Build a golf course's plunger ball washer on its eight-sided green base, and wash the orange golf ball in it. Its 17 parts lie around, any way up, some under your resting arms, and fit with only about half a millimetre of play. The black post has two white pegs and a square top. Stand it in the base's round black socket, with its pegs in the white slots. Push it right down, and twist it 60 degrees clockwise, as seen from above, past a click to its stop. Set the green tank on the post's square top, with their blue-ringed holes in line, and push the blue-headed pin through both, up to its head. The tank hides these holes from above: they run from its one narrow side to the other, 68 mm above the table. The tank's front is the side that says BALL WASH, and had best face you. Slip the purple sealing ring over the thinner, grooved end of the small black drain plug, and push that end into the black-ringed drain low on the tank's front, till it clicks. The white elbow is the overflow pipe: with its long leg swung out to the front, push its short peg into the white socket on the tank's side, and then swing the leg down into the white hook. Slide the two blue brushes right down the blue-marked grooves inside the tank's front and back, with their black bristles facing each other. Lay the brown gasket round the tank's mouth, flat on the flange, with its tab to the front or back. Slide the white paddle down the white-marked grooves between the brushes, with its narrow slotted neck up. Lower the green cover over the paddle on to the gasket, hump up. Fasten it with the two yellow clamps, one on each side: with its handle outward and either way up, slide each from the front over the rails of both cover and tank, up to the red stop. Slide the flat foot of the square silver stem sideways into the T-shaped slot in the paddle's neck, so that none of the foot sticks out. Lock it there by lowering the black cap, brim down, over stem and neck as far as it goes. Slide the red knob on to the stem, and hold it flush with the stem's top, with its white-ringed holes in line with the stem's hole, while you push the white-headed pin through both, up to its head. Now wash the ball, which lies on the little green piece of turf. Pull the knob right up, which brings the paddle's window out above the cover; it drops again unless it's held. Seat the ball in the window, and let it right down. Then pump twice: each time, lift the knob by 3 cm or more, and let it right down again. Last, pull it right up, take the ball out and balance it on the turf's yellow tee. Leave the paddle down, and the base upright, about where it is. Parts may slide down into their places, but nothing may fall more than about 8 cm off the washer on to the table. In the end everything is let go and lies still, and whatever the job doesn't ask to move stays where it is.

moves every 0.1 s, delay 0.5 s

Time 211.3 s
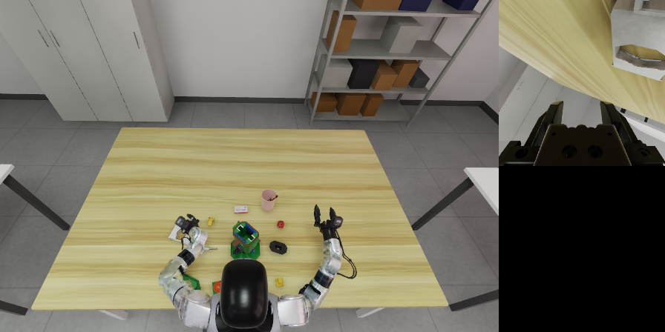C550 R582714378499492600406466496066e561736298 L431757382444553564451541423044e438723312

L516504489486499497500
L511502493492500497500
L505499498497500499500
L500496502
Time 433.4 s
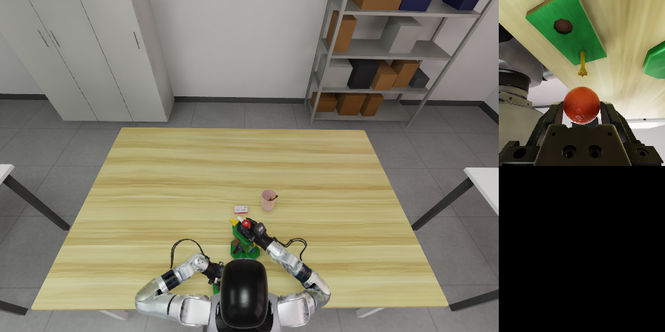C550 R499718363430500571429498430033e566728303 L487760317570569483524499597042e424717294

hold
hold
hold
hold
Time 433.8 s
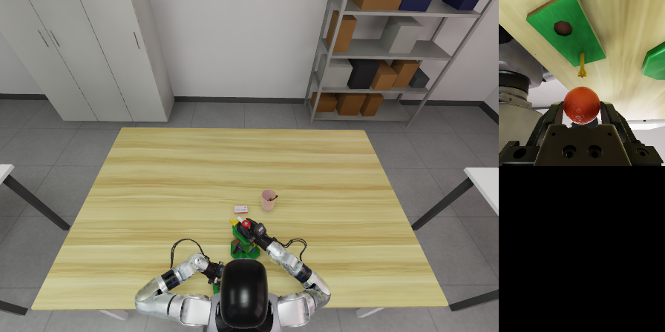C550 R499718362430500571429498430033e566728302 L487760317570570484524499597042e424717294

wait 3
L499503500
L499506501
L499507500
L499508498
L498509498
L499508499
L499505498
L500503498
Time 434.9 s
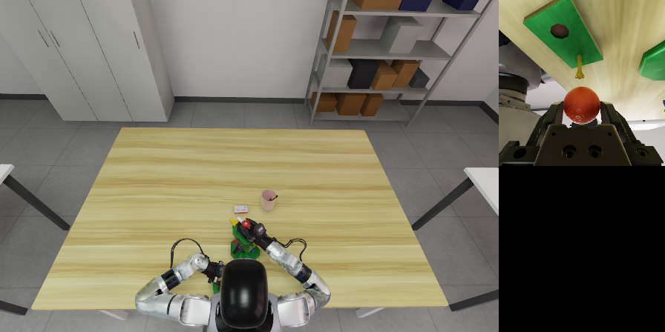C550 R498718362430500571429498430033e566728302 L486761318569570485524498597042e424717294

L500503498
L500504498
L500504497
L500504497
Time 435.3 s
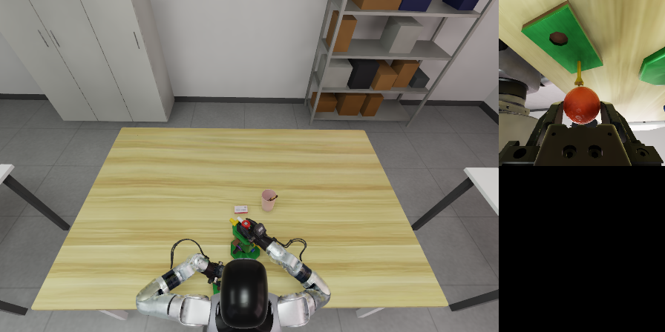C550 R498718362430500571429498430033e566728302 L486763319569570485524498597042e425718294

L500504498
L500504498
L500504498
L500504498
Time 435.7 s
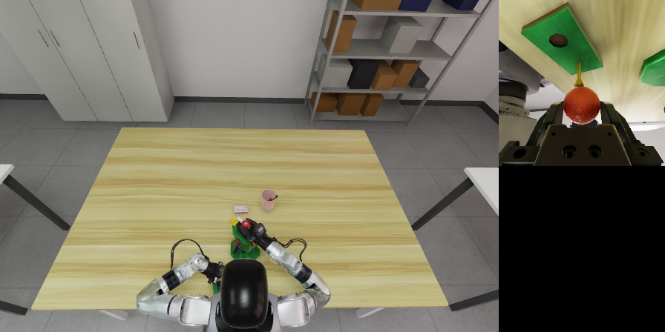C550 R498718362430500571429498430033e566728302 L486763319569570485524498597042e425718294

L500504497
L500505497
L500500500500500500490
hold
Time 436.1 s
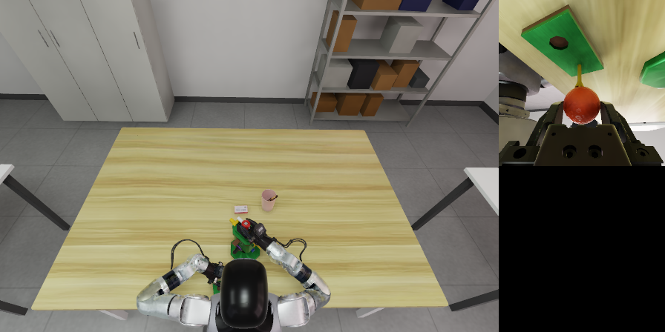C550 R498718362430500571429498430033e566728302 L486764319569570485524498597042e425719293

hold
hold
hold
R500500500500500499515 L499501500500500500517
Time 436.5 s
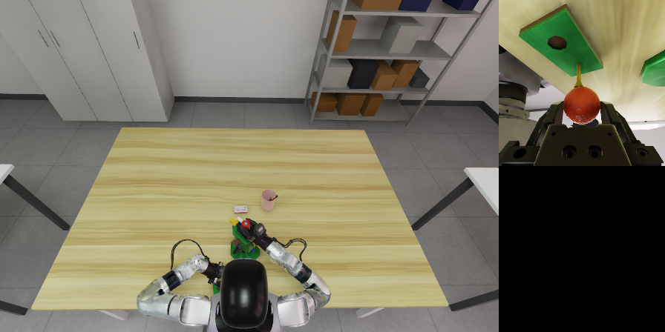C550 R498718362430500571429498430033e566728302 L486764319570570485525497597042e425719294

R500500500500500499515 L499501500500500500517
R500500500500500499513 L500501500500500500515
R500497500
R500497500
R500497499
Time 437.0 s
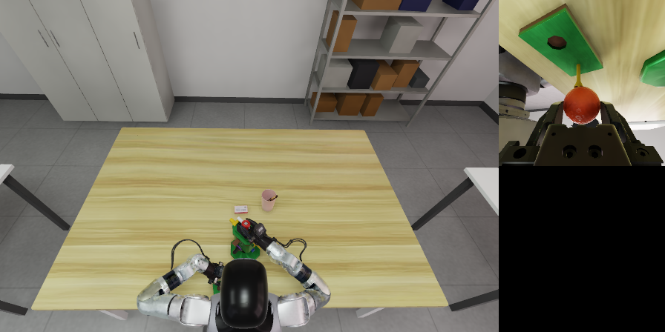C550 R498718362430501571429499430034e566728302 L486764319570570485525497597042e425719294

R500498499
hold
hold
hold
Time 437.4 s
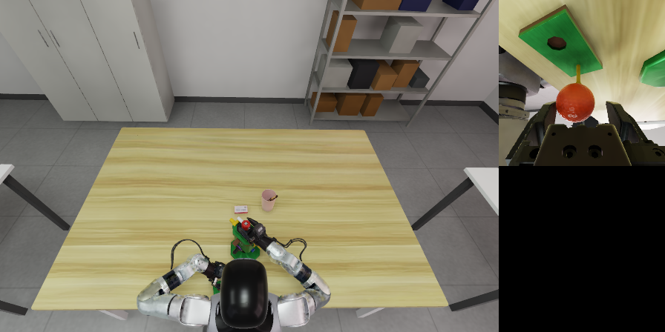C550 R498719362429502571429499429047e566728303 L486764319570570485524497597057e425719294

hold
hold
hold
hold
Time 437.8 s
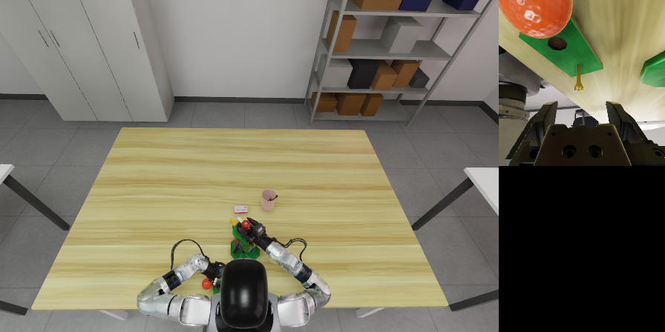C550 R498719362429502571429499429047e566728303 L486764319570570485524497597057e425719294

hold
hold
hold
hold
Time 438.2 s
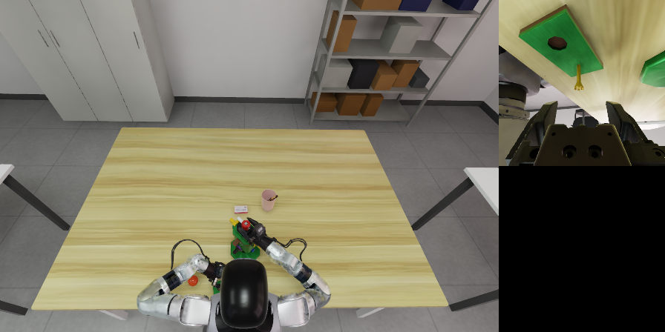C550 R498719362429501571429499429047e566728303 L486764319570570484524497597057e425719294

hold
hold
hold
R502500498 L498497500
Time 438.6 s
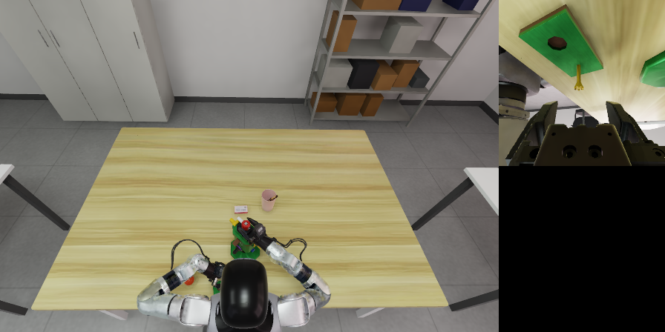C550 R498719362429501571429499429047e566728303 L486764319570570484525497597057e425719294

R504500496 L496495501
R508499492 L491490502
R511499489 L488486503
R515498484 L483484502500501500500
R517497481 L480484501500503501500
R517494479501499502500 L467492497500506508500
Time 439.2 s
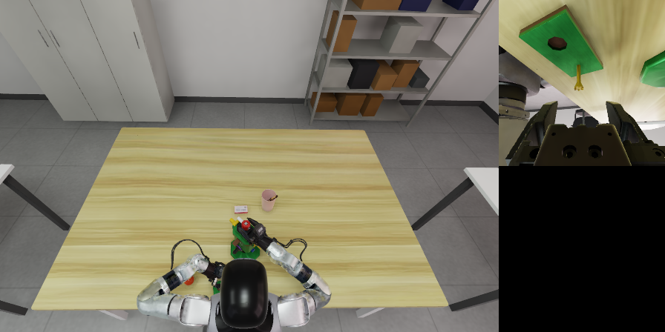C550 R499719362429502571429499429047e567728302 L486764319569570485524497597057e425719293

R516491479500499503500 L457499493500508513500
R521486488498503500500 L444505495500505520500
R527483496496507498500 L436507498502502525500
R538484514497513496500 L434510508506497526500
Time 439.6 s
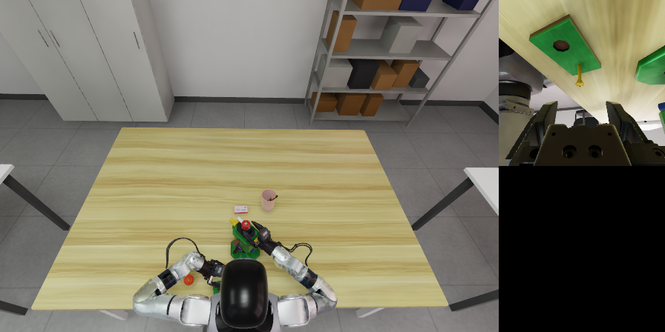C550 R504720358430503572428499430047e571726296 L481761319568571485525497597057e423714292

R548488527497518495500 L434513515509494525500
R556487537500522496500 L448515518511494518500
R559488539500523498500 L459515517510495513500
R561488537501523501500 L475511512507497508500
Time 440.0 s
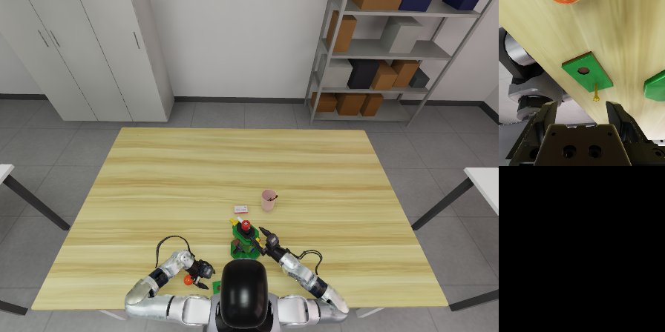C550 R511718352432505573427498432047e576721288 L465761317554582480532503595057e421706290

R563488536501523502500 L483507507504498506500
R565488533501523504500 L491503502502499503500
R567489530501522506500 L494501501
R569493526500522509500 L496500501
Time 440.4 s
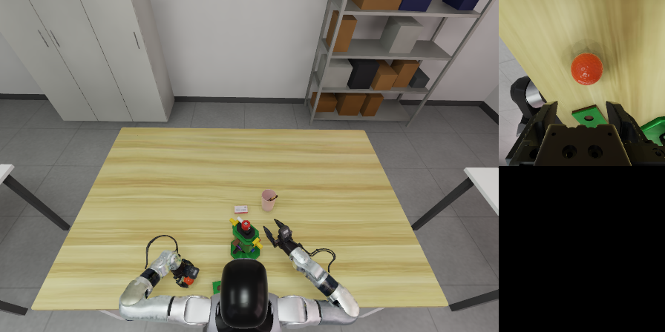C550 R527713360448509585415501447047e580712286 L445765320532594489526502597057e420699287

R570495524501521512500 L495500501
R569502520502519516500 L496500501
R568510516503517519500 L497499501
R553515506506511518500 L497499501
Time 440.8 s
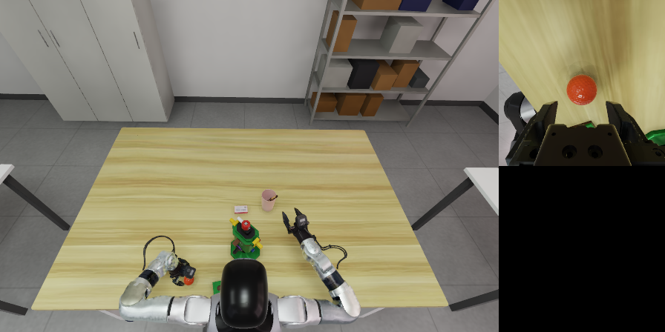C550 R547709372471507595404499471047e580711287 L441768323527596495525498597057e420700287

R538515497509506516500 L498500501
R522509493509502509500 L498500500
R513502493508501504500
R507498496505500500500
